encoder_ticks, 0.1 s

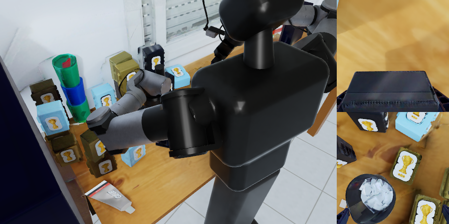R joints -56 -79 38 -130 -75 75 -51, 384 -193 258, 41 22 -88, 46 -89 0, 103. L joints -48 43 -52 -105 61 91 -18, 302 122 60, -4 -3 -100, 70 -71 -1, 90. Camera -360 473 992, 59 -35 -73, -50 -86 0
1410,1151,2480,570,1196,2904,1464,103,1502,2541,1461,850,2743,3083,1846,90

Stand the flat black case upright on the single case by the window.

1410,1151,2480,570,1196,2904,1464,103,1479,2563,1478,796,2762,3113,1843,50
